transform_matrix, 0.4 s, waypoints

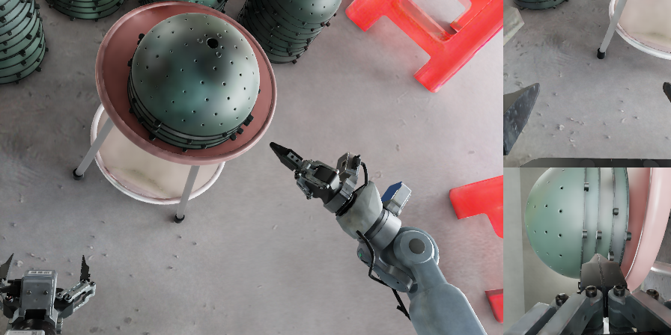R 429 -144 358, 70 71 -5, 5 -12 -99, 0. L 303 216 215, 80 -11 -59, -12 -99 2, 101. Camera 163 179 1028, 30 -36 -88, -15 -93 33
right matrix: 0.711 0.050 0.701 0.429 -0.693 -0.119 0.711 -0.144 0.119 -0.992 -0.049 0.358; gripper: 0.000
left matrix: 0.584 -0.125 0.802 0.303 -0.061 -0.992 -0.110 0.216 0.810 0.015 -0.587 0.215; gripper: 0.101

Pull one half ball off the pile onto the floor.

right matrix: 0.753 0.000 0.659 0.439 -0.658 -0.015 0.752 -0.136 0.010 -1.000 -0.011 0.359
